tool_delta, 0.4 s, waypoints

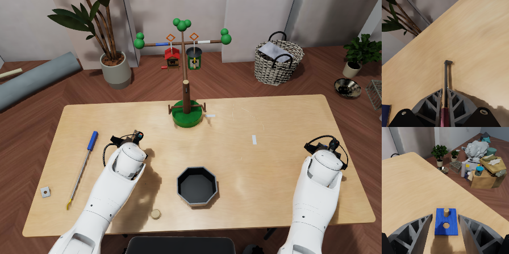R 505 920 535, 48 58 66, 80 1 -60, 32. L -254 959 600, -17 64 75, 82 51 -25, 4. Camera 974, -1 82 57, 100 1 0

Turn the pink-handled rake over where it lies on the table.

R503507506498500500500 L498500501502499502518
